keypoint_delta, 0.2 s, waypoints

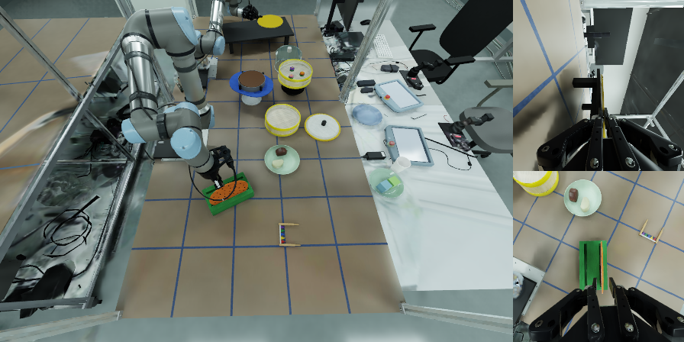R -157 747 374, 15 98 9, 46 2 -89, 30. L 31 886 2032, 89 0 -45, 0 -100 0, 6. Camera 998, -1 87 49, 100 1 0

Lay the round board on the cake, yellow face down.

R500500501502500493498499501 L499449491501505500501494500
